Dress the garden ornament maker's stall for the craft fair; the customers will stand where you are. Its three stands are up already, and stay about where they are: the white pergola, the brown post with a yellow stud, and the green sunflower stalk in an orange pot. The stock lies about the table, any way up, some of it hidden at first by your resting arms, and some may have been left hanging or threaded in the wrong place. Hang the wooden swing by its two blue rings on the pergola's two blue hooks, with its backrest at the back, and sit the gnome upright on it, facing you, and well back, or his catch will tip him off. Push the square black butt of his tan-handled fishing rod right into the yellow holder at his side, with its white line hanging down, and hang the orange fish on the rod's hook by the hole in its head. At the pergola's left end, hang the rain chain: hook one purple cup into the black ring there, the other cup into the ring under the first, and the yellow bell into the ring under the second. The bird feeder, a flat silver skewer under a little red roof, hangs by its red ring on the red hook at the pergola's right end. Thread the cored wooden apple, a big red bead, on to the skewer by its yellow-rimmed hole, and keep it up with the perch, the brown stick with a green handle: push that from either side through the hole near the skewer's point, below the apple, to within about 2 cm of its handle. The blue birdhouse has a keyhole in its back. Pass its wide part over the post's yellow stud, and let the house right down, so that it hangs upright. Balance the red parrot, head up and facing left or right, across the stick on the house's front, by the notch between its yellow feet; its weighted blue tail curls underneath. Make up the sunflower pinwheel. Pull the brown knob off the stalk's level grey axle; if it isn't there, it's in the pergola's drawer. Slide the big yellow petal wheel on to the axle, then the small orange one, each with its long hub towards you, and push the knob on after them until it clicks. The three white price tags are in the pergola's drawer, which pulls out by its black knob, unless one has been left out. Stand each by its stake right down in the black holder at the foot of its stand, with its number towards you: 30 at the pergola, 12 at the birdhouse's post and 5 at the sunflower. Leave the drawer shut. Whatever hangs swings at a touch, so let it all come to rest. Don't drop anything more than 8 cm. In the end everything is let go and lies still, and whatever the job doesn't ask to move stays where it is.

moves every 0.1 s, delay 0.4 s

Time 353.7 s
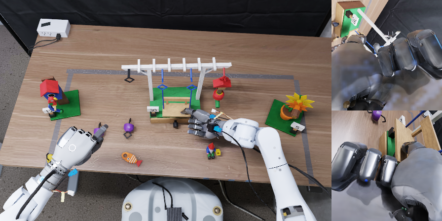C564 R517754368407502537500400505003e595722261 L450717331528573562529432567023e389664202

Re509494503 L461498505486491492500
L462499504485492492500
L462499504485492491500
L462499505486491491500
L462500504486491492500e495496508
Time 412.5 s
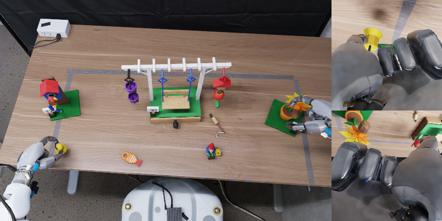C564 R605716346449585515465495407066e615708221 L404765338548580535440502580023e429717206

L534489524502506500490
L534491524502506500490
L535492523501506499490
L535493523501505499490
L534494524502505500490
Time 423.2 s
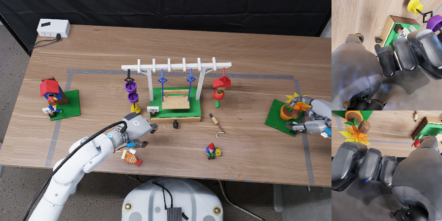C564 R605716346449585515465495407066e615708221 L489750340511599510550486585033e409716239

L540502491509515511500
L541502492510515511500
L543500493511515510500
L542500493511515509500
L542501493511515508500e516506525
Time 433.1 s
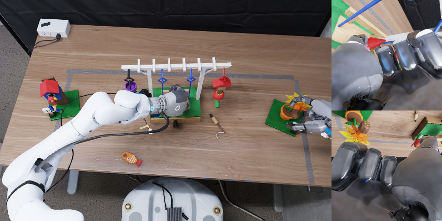C564 R605716346449585515465495407066e615708221 L511742377500566575600498502019e410697292

L501502507501501499490
L501501505
L501502504
L500502506500501499490
L501502507
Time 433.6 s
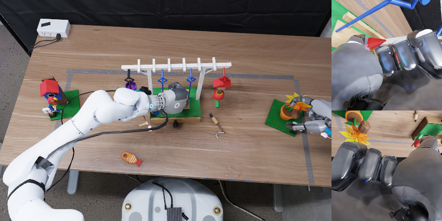C564 R605716346449585515465495407066e615708221 L511743379501565576600498500019e410697293

L500502507501500499490
L501501505
L502502503
L502503503
L501503504
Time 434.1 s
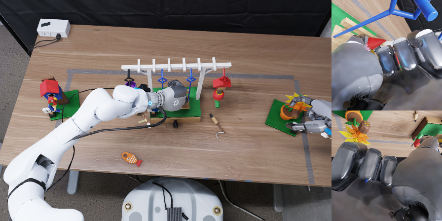C564 R605716346449585515465495407066e615708221 L511743383503565576600496500019e411697294

L501503504
L501503502
L502503500
L502503500
L502504499
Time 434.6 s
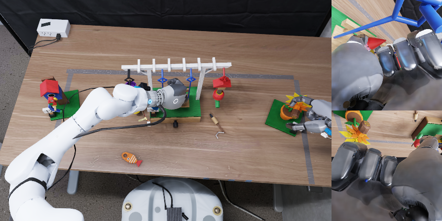C564 R605716346449585515465495407066e615708221 L511745385503564576600496500019e411697294

L502503499
L502502498
L502502498
L502502498
L502502498
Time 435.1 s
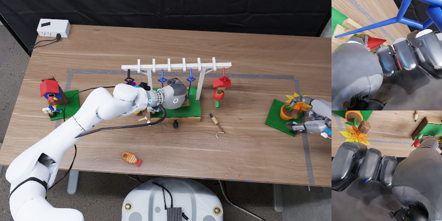C564 R605716346449585515465495407066e615708221 L511746385503564577600496500019e412697294

L501501499
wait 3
L500500500500500500514
L500500500500500500513
L500500500500500500511
hold
hold
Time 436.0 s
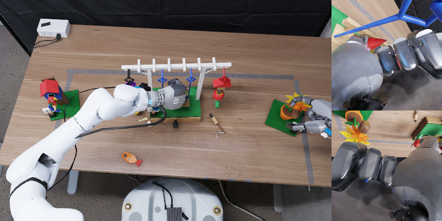C564 R605716346449585515465495407066e615708221 L511746385503564576600496499019e412697294

hold
hold
hold
hold
hold
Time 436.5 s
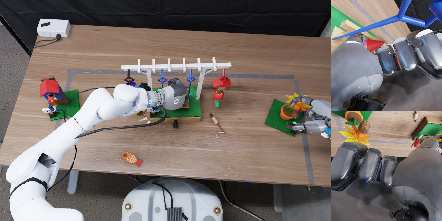C564 R605716346449585515465495407066e615708221 L511746385503564576600496499027e412698294

hold
L500486482
L500471464
L511480467501495500500
L519499480502488500500
L530514482501484498500
L534518483500483497500
L536522483500482497500
L538522484500482497500
L528516486499490497500
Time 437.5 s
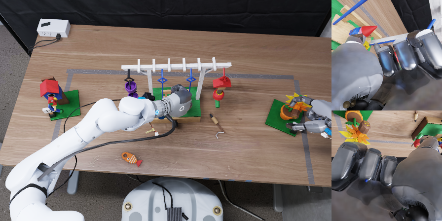C564 R605716346449585515465495407066e615708221 L516741375490562578599496516027e415704289

L527517486498494498500
L524518492500491499500
L535523487499491498500
L525518488499495499500
L524517489499495499500
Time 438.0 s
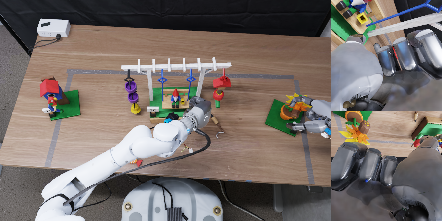C564 R605716346449585515465495407066e615708221 L528748370473562574591493540027e432718283

L525518492500492499500
L534523487499492499500
L524517489499496500500
L523516490499497500500
L524517493500497500500
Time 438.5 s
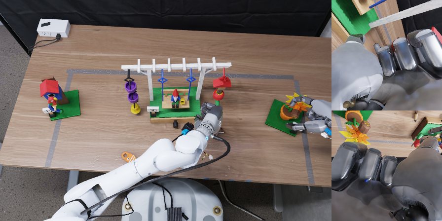C564 R605716346449585515465495407066e615708221 L539755367465561571586491551027e444722280

L529520489499498499500
L523517491499498500500
L515516496
L510515500e510497503
L506514502500499500500
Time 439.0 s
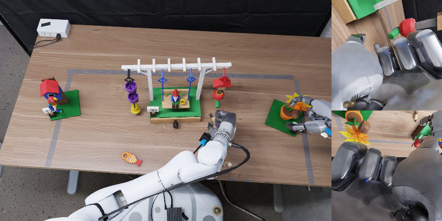C564 R605716346449585515465495407066e615708221 L553764362460562567581490558027e459724276

L505509504
L505507503
L504506503500499500500
L503506502
L504506503
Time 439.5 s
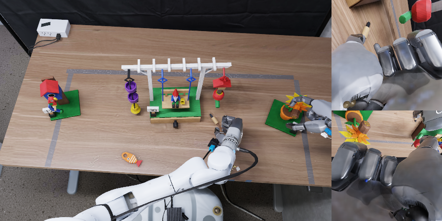C564 R605716346449585515465495407066e615708221 L558770361458562566580491559027e465723275

L504506503
L502503502
hold
hold
hold
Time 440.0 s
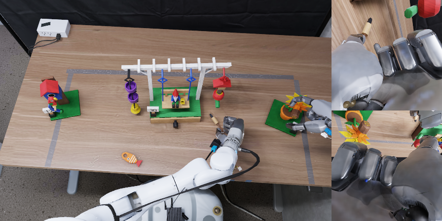C564 R605716346449585515465495407066e615708221 L560774361458562566579491560027e468723275

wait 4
L499502502
L498503504500502499500
L496504506500503499500
L494505507500503500500
L494505507500503500500
L495505507500503500500
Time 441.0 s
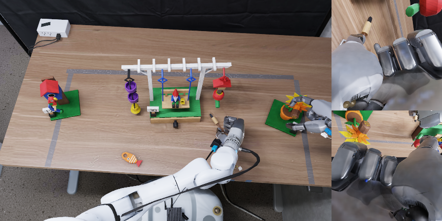C564 R605716346449585515465495407066e615708221 L561775362459563566580490559027e468722276

L494505507500503500500
L494505507
L493505506
L494505506
L494506506
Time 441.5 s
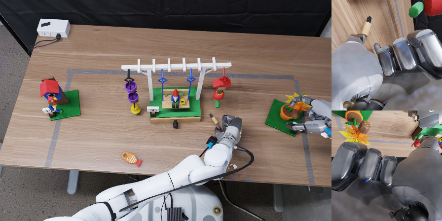C564 R605716346449585515465495407066e615708221 L559777365464563569583489554027e465722277

L493507506
L493506506
L493506506
L495504505
L496504504
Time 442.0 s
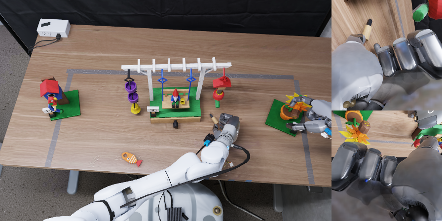C564 R605716346449585515465495407066e615708221 L558779368464563569584489553027e464722279

L496503503
L496503503
L496503504
L495504504
L495504504
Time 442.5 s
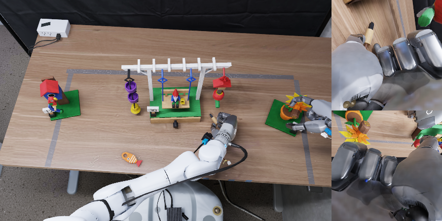C564 R605716346449585515465495407066e615708221 L556781369464563569584489553027e463722279

L496503503
L497502502
L498501501
L498501501
hold
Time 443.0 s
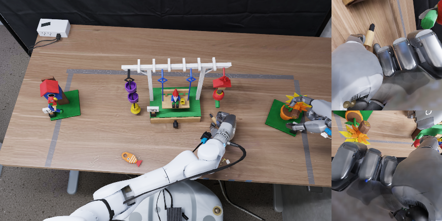C564 R605716346449585515465495407066e615708221 L556782371464563569584489553027e463722279

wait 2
L499501500500500500472
L499501500500500500472
L499500500500500500490
L500500500500500500490
L500500500500500500490
hold
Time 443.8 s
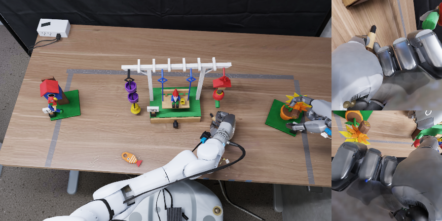C564 R605716346449585515465495407066e615708221 L555782371464563569584489554012e463722280

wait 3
L497479496
L493459492
L492460491501500490490
L490475490500499483490
L482490485498498481490
L482491483498498481490
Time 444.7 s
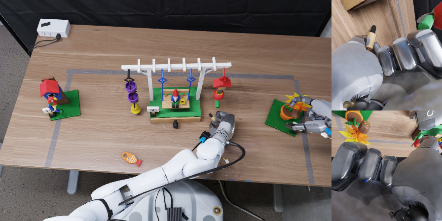C564 R605716346449585515465495407066e615708221 L554775369463563569584490554012e459723278

L481490483498498481490
L480491483498499482490
L479491485498498482490
L479490487498498482490
L480490489498498481490
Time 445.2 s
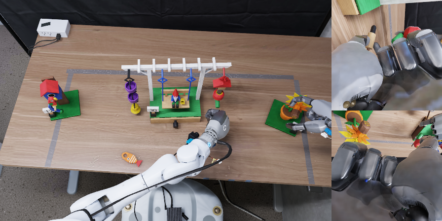C564 R605716346449585515465495407066e615708221 L549765365483572567577467555012e446726271

L479490491499498482490
L479491494499498482491e478496480
L480491495498498482491e480495482
L479490498498498482491
L480489499499499482491
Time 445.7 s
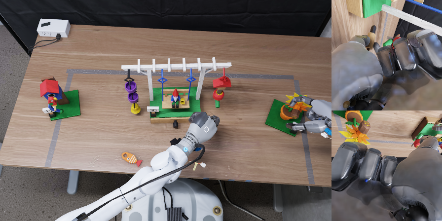C564 R605716346449585515465495407066e615708221 L541758359507576564561445558012e432727258

L480490502499498482491
L480492504498498483491
L480492506498498483491
L479491507498498482491
L480491509498499482491
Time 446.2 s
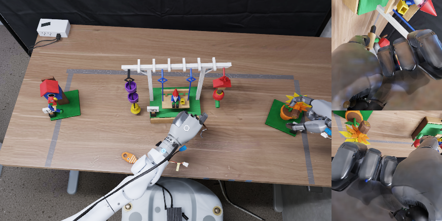C564 R605716346449585515465495407066e615708221 L532750359534571562535429561011e424725250

L481492510499499483491
L481491511499498483491
L482491511498498482491
L489495506499499489491
L495501502
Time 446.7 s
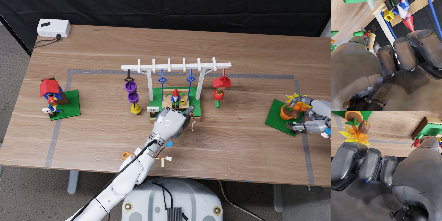C564 R605716346449585515465495407066e615708221 L523743363554558560510424564011e422725247

hold
L501502499
hold
hold
hold
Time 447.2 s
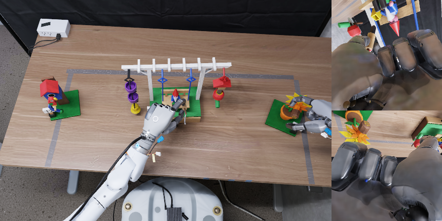C564 R605716346449585515465495407066e615708221 L518741366562550560497425566011e423725247

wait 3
L500501501
L499502503501500499491
L499502505501500498491
L498503506501499497491
L499502506
L499503506501500498491
L499500505
L499499503
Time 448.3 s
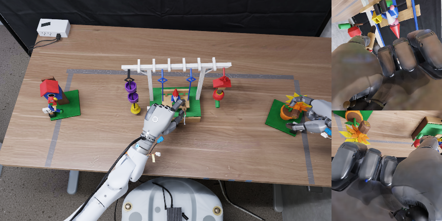C564 R605716346449585515465495407066e615708221 L518742367563548561494424565011e424725248

L500498502
L500498501
L500498501
L500498501
L500498501
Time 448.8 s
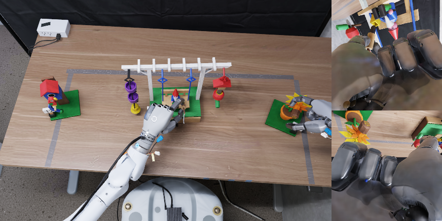C564 R605716346449585515465495407066e615708221 L518743368564546561493424565011e426726249

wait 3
L500500501
L500501502500499500491
L500501502500498500491
L500502502
L501504502
L500505502
L500504502
L500503502
L500503502
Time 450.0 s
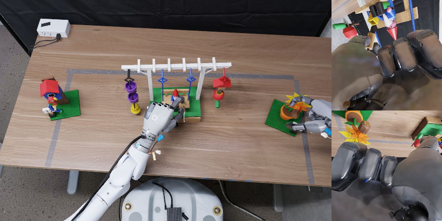C564 R605716346449585515465495407066e615708221 L518743370563546562492424564011e427726250

L500503502
L500503502
L500504502
L500503501
hold
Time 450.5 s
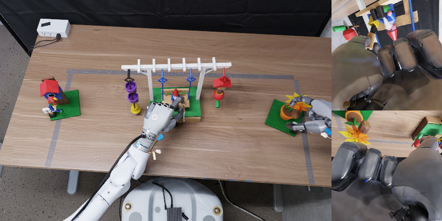C564 R605716346449585515465495407066e615708221 L518744371563546563492424564011e427726251

hold
hold
L501500498
L501498496
L500497495499499500491
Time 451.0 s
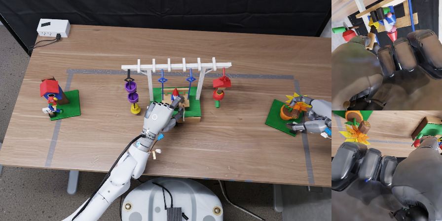C564 R605716346449585515465495407066e615708221 L518745371563546563492424564011e427726251

L499499495
L499499495
L499499495
L499499495499499502491
L498499495
L498499496
L498501498
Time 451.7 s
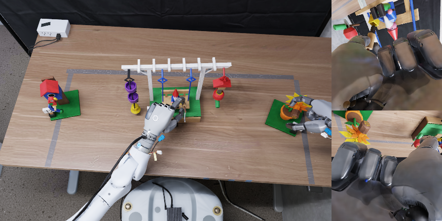C564 R605716346449585515465495407066e615708221 L518743369563546563491424565011e427726249

L498502499
L498502499
hold
hold
hold
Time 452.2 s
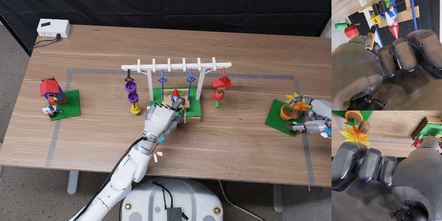C564 R605716346449585515465495407066e615708221 L518742368562548563492425565011e426726247

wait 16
L501500502501500499491
L501501504
L501501504
L502499502
L502499501
L502499501
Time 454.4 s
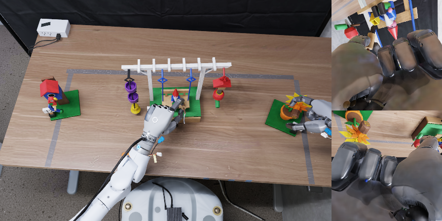C564 R605716346449585515465495407066e615708221 L517743368561547563491424565011e426726247

L501499500
L502498500
hold
hold
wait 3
L500501501
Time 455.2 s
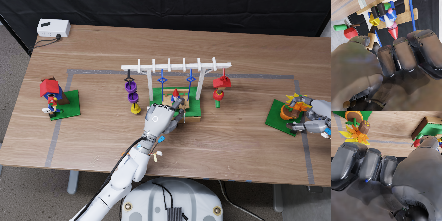C564 R605716346449585515465495407066e615708221 L518743369562547563491424565011e427726248

L500502502
L499502502
L499502502
L499502502
L500502503
L500502502
L500502502
L499503502
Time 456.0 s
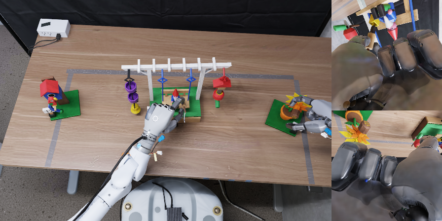C564 R605716346449585515465495407066e615708221 L518744369562547563491424565011e427726249

L499503502
L499503503
L500502503
L500501502
hold
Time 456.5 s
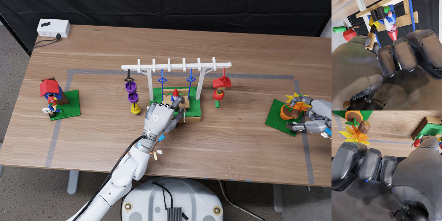C564 R605716346449585515465495407066e615708221 L518745370562547563491424565011e428727250

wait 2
L500502501501500499492
L500503502
L500504503501499499492
L499503504
L500503504501499499492
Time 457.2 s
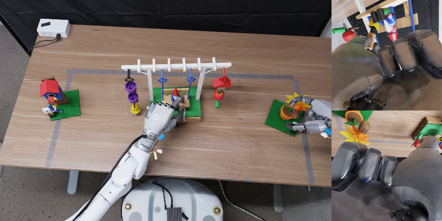C564 R605716346449585515465495407066e615708221 L518745371562546563491424565011e428727251

L499503504502499500492
L500503503
L500503503
L500502502
L500502502
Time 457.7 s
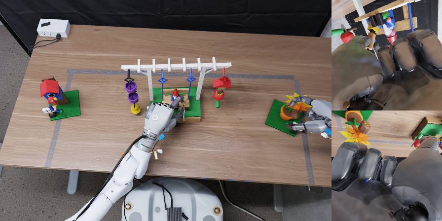C564 R605716346449585515465495407066e615708221 L518747373562544565489423563011e430727252

L500502502
L500502503
L500502502
hold
hold
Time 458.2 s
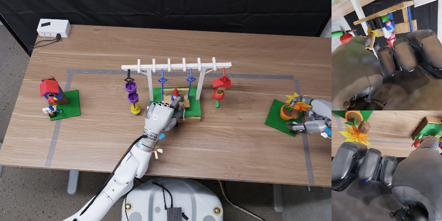C564 R605716346449585515465495407066e615708221 L518748374562543566489423562011e431727253

hold
hold
L500501499500500500528
L500501499500500500528
L500500500500500500520
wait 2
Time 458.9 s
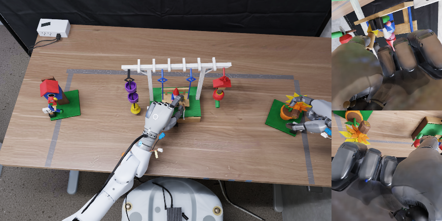C564 R605716346449585515465495407066e615708221 L518748374562543566489422562013e432727254

hold
hold
hold
hold
hold
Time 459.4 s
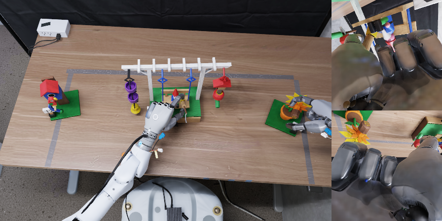C564 R605716346449585515465495407066e615708221 L518748374562543566489422562033e432727254

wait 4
L491494490500500500514
L482488479500500500514
L475487473499500500508
L481494480
L479503482495502503500
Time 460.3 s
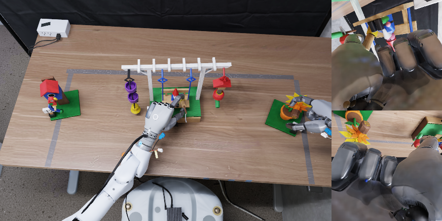C564 R605716346449585515465495407066e615708221 L518747374562543566489422562037e431727253

L474510480490505505500
L477508485493504504500
L477509485492505505500
L474513482487507506500
L475511486490506506500
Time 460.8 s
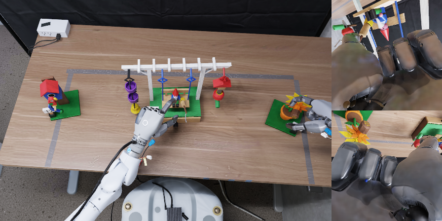C564 R605716346449585515465495407066e615708221 L508744365563547562491425566047e420723244

L476511486491506506500
L474514482488507507500
L475512486490506506500
L474511486490506506500
L472515483488507507500
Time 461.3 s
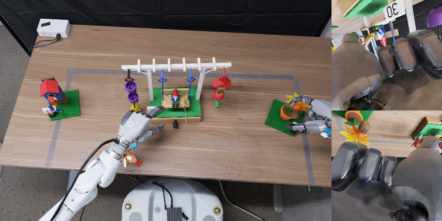C564 R605716346449585515465495407066e615708221 L497748358564561546504437578047e405713241

L475512487490506507500
L474513486490506506500
L471515483488507506500
L473515487490505507500
L473514488490506507500
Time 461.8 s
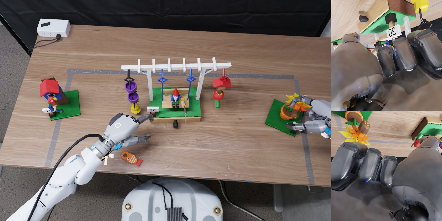C564 R605716346449585515465495407066e615708221 L485754351561575526519454587047e394701242

L471515483487507506500
L472512490490505506500
L475510491491505506500
L478511489490506506500e500501506
L477511491490506506500e502506505
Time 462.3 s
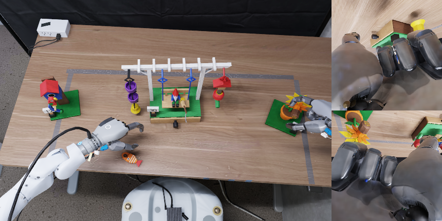C564 R605716346449585515465495407066e615708221 L472761342555583501534477591047e387690246

L486504499495502502500
L492505502498501501500
L496509497498501501500
L496511495498501502500
L496510496498501502500e505510498
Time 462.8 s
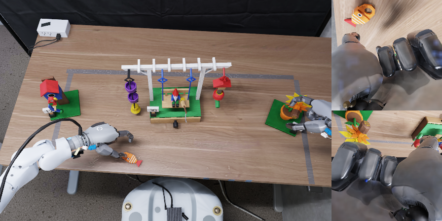C564 R605716346449585515465495407066e615708221 L462766338547587484543494590047e386687249

L497509497e505512498
L498506499499500500500
L497507497498500501500
L496508497498501501500
L497506498
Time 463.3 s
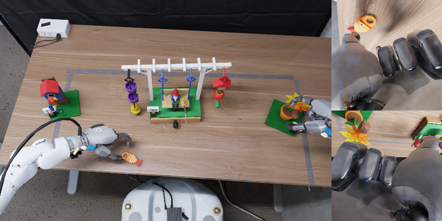C564 R605716346449585515465495407066e615708221 L461770336544587480545497589047e388690250

L498503500
hold
hold
hold
L500504500500499501500
